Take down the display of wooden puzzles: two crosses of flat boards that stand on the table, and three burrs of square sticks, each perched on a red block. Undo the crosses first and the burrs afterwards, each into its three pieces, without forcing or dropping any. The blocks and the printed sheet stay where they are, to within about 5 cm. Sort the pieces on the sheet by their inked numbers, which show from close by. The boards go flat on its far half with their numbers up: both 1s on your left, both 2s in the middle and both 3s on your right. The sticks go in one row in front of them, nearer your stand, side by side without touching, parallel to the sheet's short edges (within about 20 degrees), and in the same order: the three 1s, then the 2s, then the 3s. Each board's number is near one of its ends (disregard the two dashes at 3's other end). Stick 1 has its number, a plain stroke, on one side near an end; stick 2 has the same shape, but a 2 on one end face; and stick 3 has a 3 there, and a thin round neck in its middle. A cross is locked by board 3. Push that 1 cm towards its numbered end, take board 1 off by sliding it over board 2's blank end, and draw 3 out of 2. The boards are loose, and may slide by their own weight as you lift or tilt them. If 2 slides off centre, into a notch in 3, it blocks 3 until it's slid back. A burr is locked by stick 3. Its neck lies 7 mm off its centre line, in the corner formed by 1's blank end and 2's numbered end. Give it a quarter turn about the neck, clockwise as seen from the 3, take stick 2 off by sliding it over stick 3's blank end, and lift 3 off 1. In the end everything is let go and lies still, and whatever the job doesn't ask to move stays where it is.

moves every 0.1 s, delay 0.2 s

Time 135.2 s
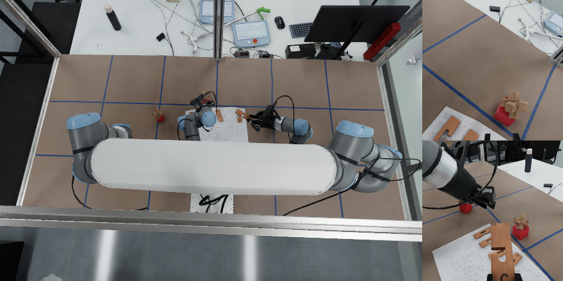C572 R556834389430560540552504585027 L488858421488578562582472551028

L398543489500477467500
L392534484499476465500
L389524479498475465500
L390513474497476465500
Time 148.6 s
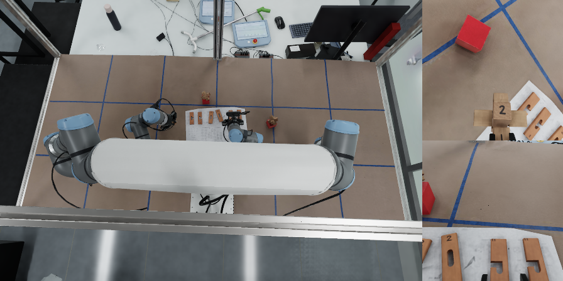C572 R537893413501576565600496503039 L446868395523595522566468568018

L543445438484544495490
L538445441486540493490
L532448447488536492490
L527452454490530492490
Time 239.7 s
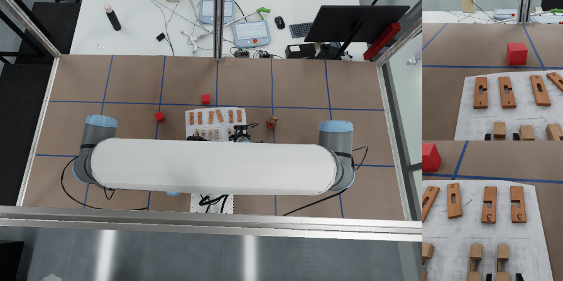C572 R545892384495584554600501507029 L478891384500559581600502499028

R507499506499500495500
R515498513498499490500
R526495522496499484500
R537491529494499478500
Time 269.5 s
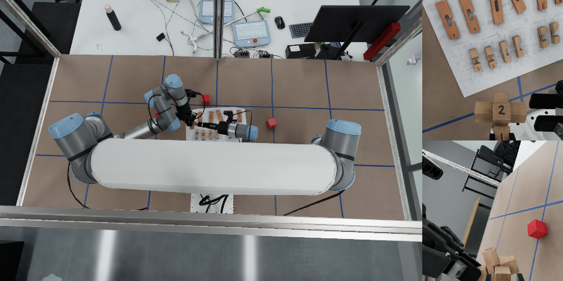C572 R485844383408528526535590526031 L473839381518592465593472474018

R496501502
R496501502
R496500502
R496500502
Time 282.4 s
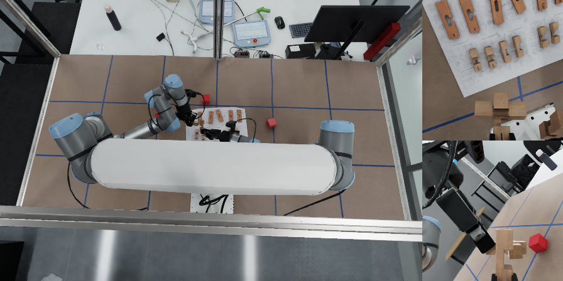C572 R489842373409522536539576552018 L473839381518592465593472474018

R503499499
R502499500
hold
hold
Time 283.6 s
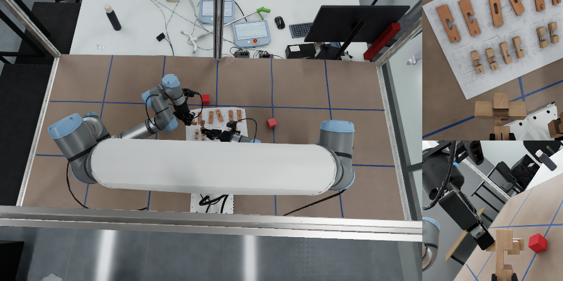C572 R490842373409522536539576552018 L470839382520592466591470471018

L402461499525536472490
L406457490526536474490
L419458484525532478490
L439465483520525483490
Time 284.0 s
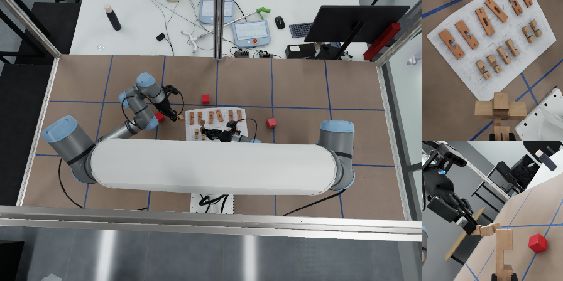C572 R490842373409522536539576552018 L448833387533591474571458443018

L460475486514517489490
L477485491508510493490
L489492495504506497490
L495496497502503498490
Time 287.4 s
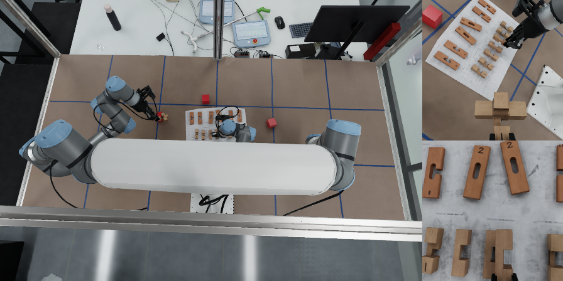C572 R518897383491599514599508510018 L429823383545588481545460420018

R509501499498502496490
R505500500
R502499500
hold
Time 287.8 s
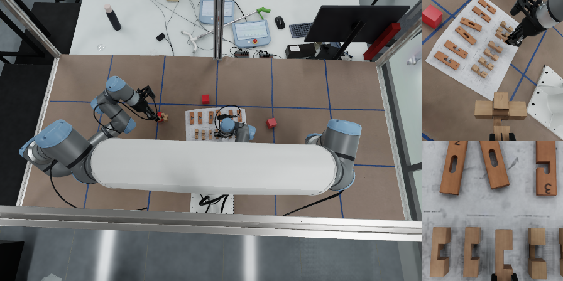C572 R523898382498599511600501507018 L429823383545588481545460420018

hold
hold
hold
hold
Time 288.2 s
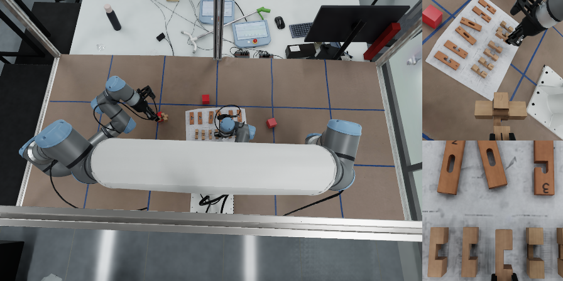C572 R523898382499599511600500506018 L429823383545588481545460420018

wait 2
R500506500
R500513500500501500490
R500518500
R500521499
R500521499
R500519499
R501515499
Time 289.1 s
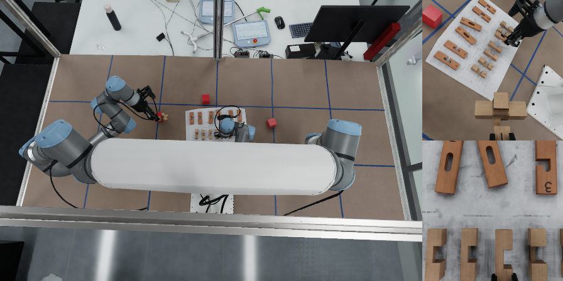C572 R523900383499599511600501506018 L429823383545588481545460420018

R501512499
R500508499
R501506498
R501504498501501500514
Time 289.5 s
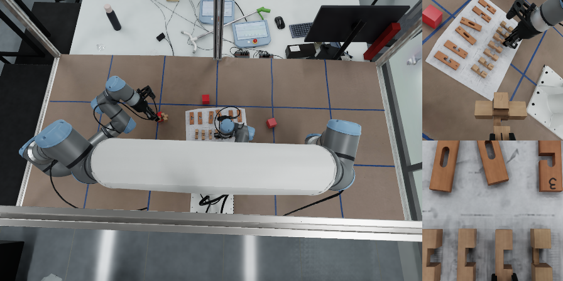C572 R523904383499599511600501506018 L429823383545588481545460420018

R501502498501501500511
R501501499501501500511
R501500499500500500511
R500496499500500500507
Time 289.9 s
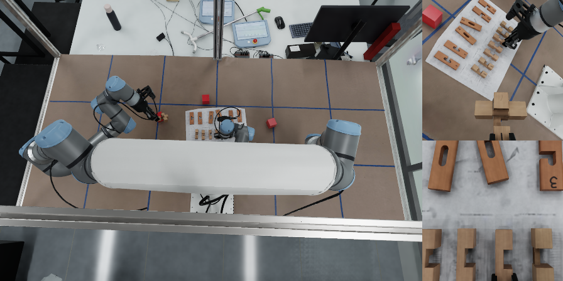C572 R523904382499599511600501505020 L429823383545588481545460420018

R500493499
R501486499
R501479499
R501469500
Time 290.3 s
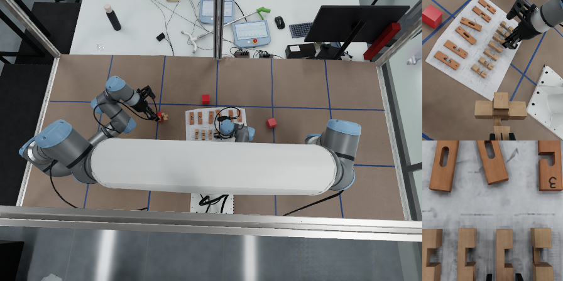C572 R523904382499599511600501505029 L429823383545588481545460420018

R501462500
R495467501500501502500
R488474502501502504500
R483483502501503506500
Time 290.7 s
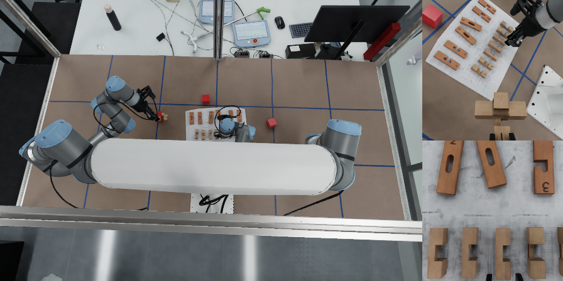C572 R523898382499599511600501505029 L429823383545588481545460420018

R479489503501503508500
R476492503501503509500
R475494504501504509500
R478496503501503508500
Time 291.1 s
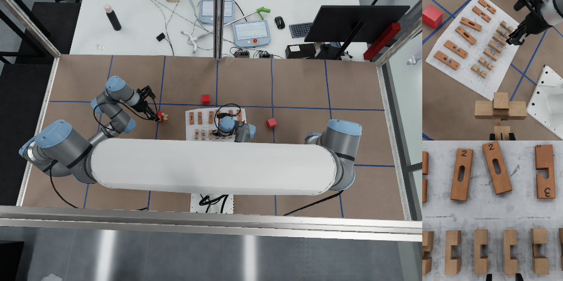C572 R520892383495599512600505503029 L429823383545588481545460420018

R478496503501504508500
R478496503501504508500
R477495503501504509500
R476495502501504509500
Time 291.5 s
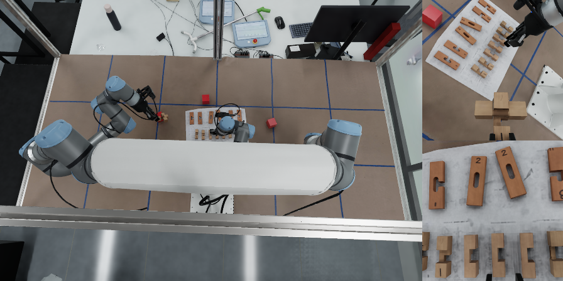C572 R515890384489598513599511501029 L429823383545588481545460420018

R475494502501504509500
R475494502501503509500
R478495501501503508500
R479495501501503508500
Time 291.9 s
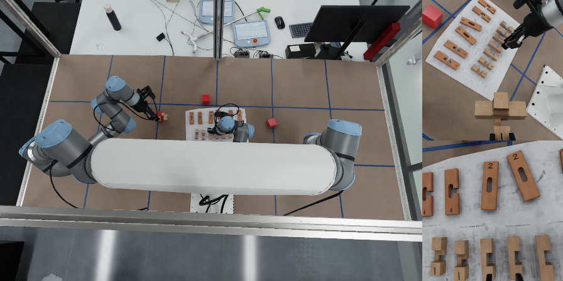C572 R509889385481597515598519497029 L429823383545588481545460420018

R479494501501503509500
R478493501501503509500
R477492501500503510500
R477492501500504510500
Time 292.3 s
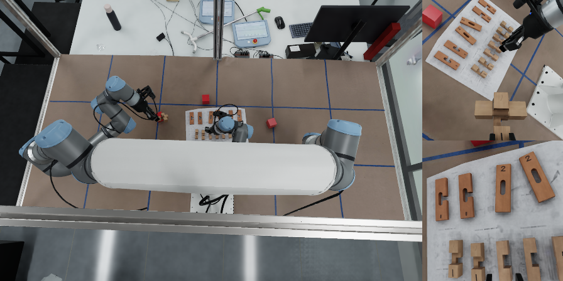C572 R503887386475595517596526495029 L429823383545588481545460420018

R476492501500504510500
R481493500500503508500
R481493500500503508500
R481492500500503508500
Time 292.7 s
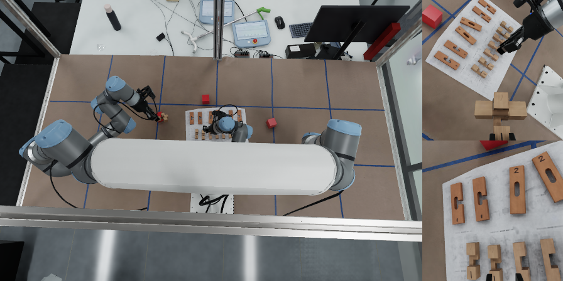C572 R499885387468593518594533493029 L429823383545588481545460420018

R480491500500503509500
R478490500499503510500
R478489500499503510500
R477489499499504510500
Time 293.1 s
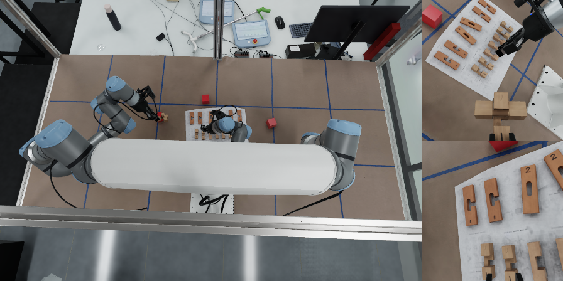C572 R493882387462590520591541490029 L429823383545588481545460420018

R483492499499503508500
R473484499499504513500
R464476499498506518500
R455467498497507524500
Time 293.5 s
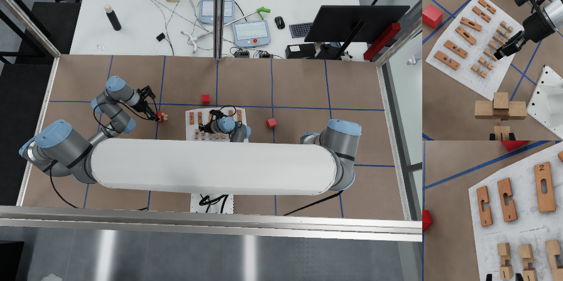C572 R488880387455587520587548488029 L429823383545588481545460420018

R450460497496508528500
R450455495494508530500
R452451494493507531500
R456449493492507532500
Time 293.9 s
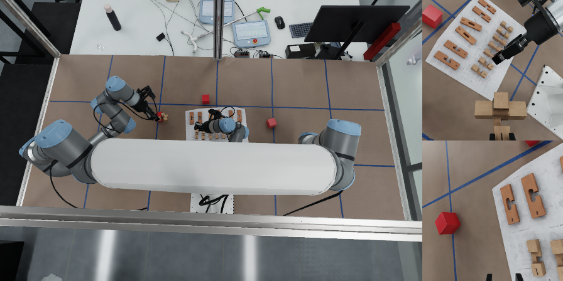C572 R478872388441578522576562483029 L429823383545588481545460420018

R459447492492506532500
R464445490491505532500
R468443489490504532500
R473442488489503532500
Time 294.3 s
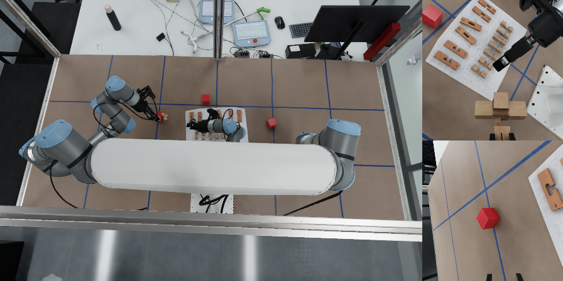C572 R469862387426563523559577476029 L429823383545588481545460420018

R477442487489502532500
R482442486488501532500
R486441485488501531500
R492442484487499531500
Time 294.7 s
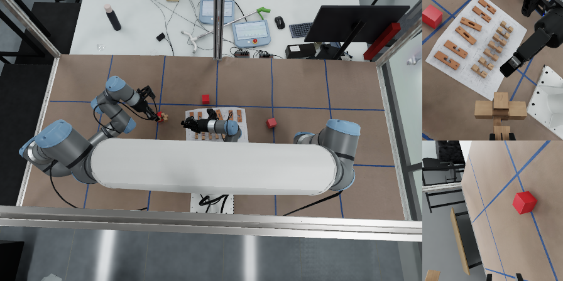C572 R460846385411540522532589468029 L429823383545588481545460420018

R496442483486499531500
R500451485488498527500
R502459487490498522500
R502473491493498515500
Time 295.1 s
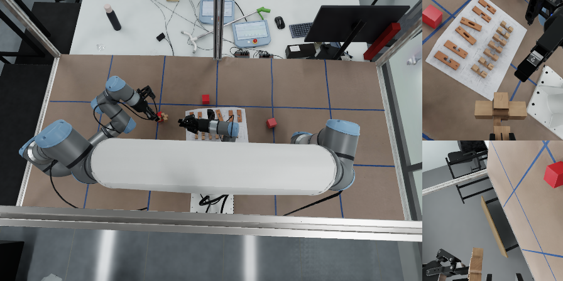C572 R457831381403517519508591459029 L429823383545588481545460420018

R501484494496499509500
R501492496497499505500
R500497498499500503500
hold
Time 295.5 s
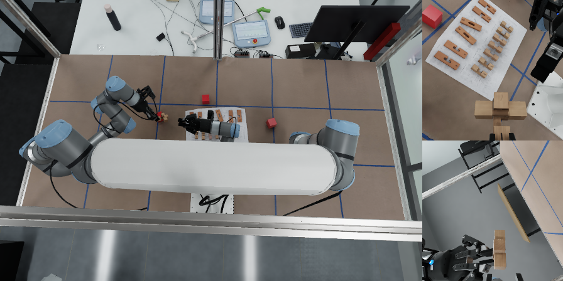C572 R458824379402504517496589454029 L429823383545588481545460420018

hold
hold
hold
hold
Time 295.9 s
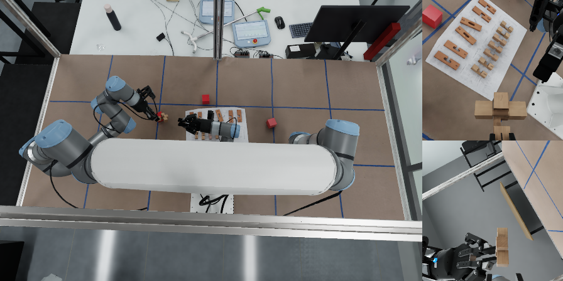C572 R458823379401501517493588454029 L429823383545588481545460420018

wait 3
R494500501
R488500502499499500500
R483501502
R479501502
R477500503
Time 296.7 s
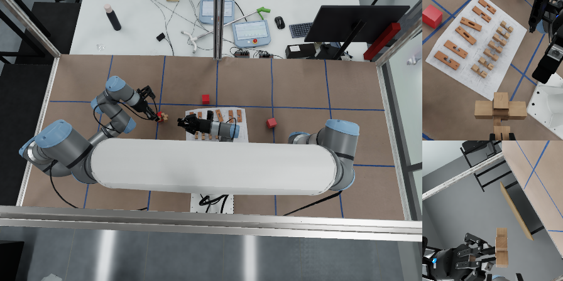C572 R456823379401501517493588453029 L429823383545588481545460420018

R476500503
R476500503499500500500
R476500503
R475500503
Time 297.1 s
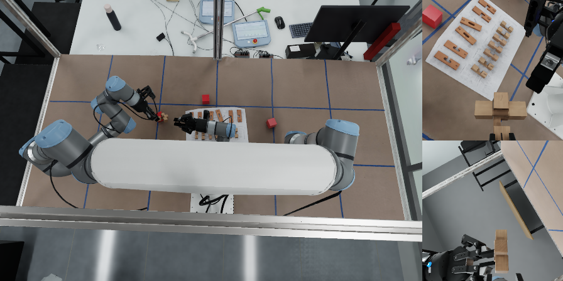C572 R451823380401501516493588453029 L429823383545588481545460420018

R475500503
R481500502
R484500502
R488499502
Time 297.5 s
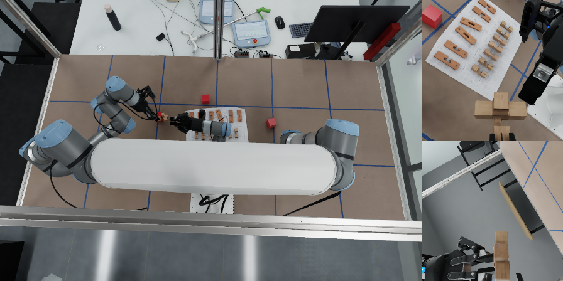C572 R445823381401502516494588452029 L429823383545588481545460420018

R491499501
R494499501
R496499500
R498500500
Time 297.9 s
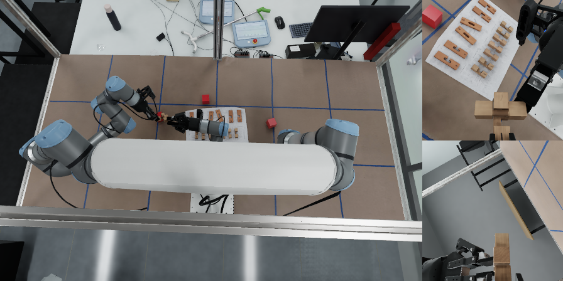C572 R442823381401502516494588452029 L429823383545588481545460420018

R499500500500500500472
R500500500500500500472
R501500500500500500472
hold
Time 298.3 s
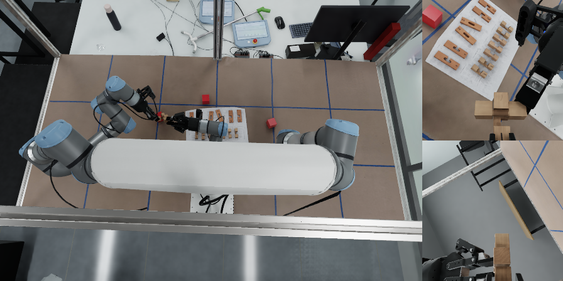C572 R441823381401502516494588452029 L429823383545588481545460420018

R501499500500500500483
R501499500500500500483
R501498501500500500483
R501498502
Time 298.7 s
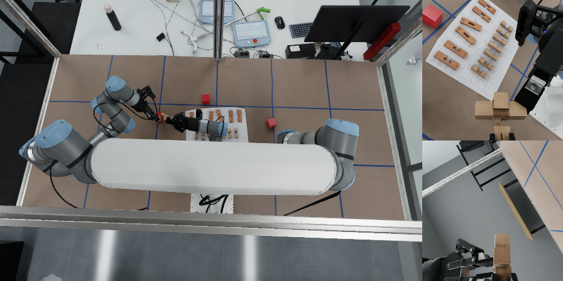C572 R441823381401502516494588452018 L429823383545588481545460420018

R502489507
R502481512
R508479512
R513480511
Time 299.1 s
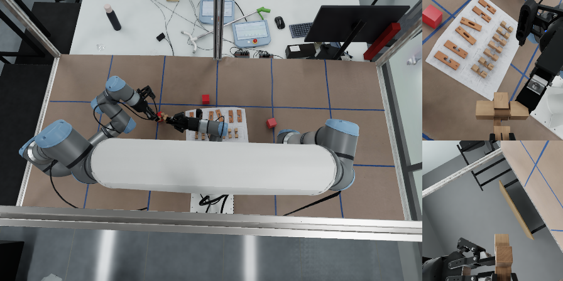C572 R442822382401502516493588452018 L429823383545588481545460420018

R517483508
R520486506
R521488505
R522489505
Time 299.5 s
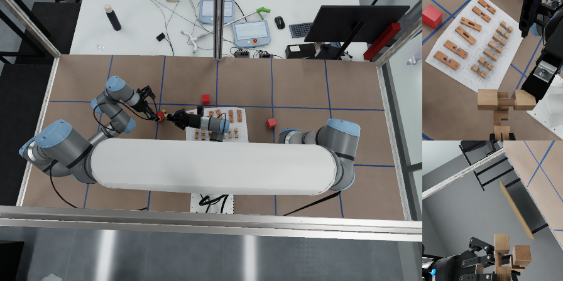C572 R444817384401502516493588452018 L429823383545588481545460420018

R522489505
R519491504
R532479501
R546466498
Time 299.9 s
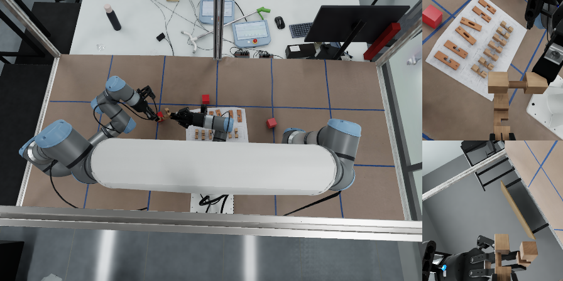C572 R449814385401502516493588452018 L429823383545588481545460420018

R559454495
R568446493
R567446493
R565448493
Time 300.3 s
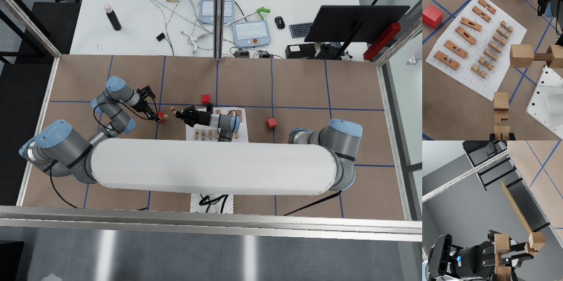C572 R459807384401502516493588452018 L429823383545588481545460420018

R548462495
R532474496
R518486498
R509493499
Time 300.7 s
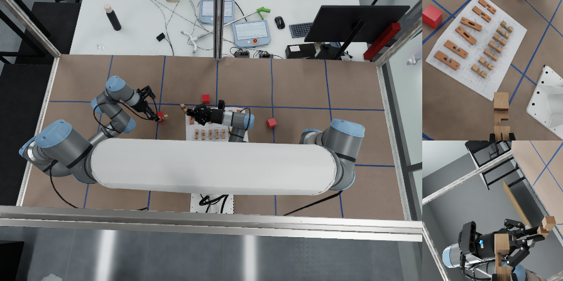C572 R473795382401502516493588452018 L429823383545588481545460420018

R504497500
R502499501
hold
hold
